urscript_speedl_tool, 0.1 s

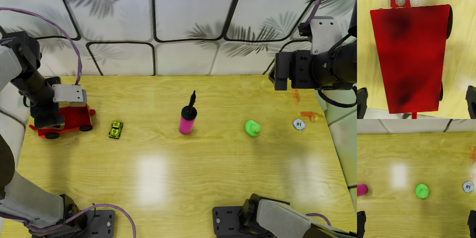R 265 388 276, -2 89 46, 100 0 4, 90. L -313 610 284, 0 100 -2, 27 -2 -96, 90. Camera 700, 5 91 40, 100 -5 0

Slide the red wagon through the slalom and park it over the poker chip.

speedl(in_tool([0.000, 0.000, 0.000, 0.00, 0.00, 0.00]), a=5) # right
rq_move(0) # right
speedl(in_tool([0.004, 0.000, 0.029, 0.00, 0.00, 0.00]), a=5) # left
rq_move(0) # left
